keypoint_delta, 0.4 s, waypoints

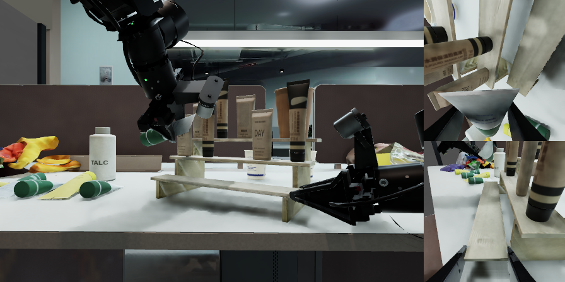R 136 77 353, -82 17 55, 56 1 83, 49. L -71 -21 476, 19 72 66, -25 69 -68, 46. Camera 116, 0 0 100, 100 0 0

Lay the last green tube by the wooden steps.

R500500500504500506496500494 L477520525455504488502538466
